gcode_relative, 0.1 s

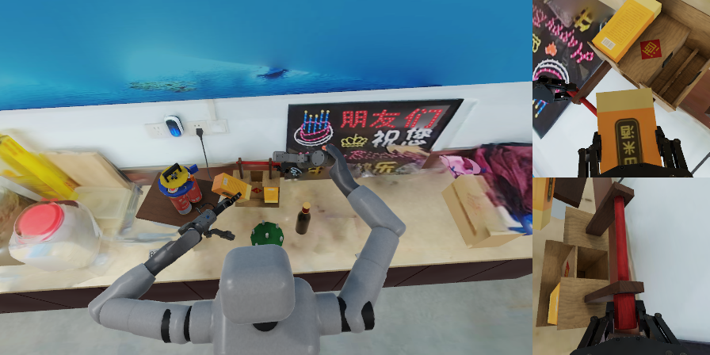R 629 -75 276, 42 67 -61, 86 -8 51, 25. L 494 115 238, 75 -58 -31, 23 67 -71, 62. Camera -85 -13 1249, 55 -1 -83, -5 -100 -2

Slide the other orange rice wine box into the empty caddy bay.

T1 G91 G1 X0.0 Y0.0 Z0.0 A0.0 B0.0 C0.0 S0.0
T2 G91 G1 X-2.2 Y-3.0 Z-22.6 A6.5 B-1.0 C0.6 S21.4
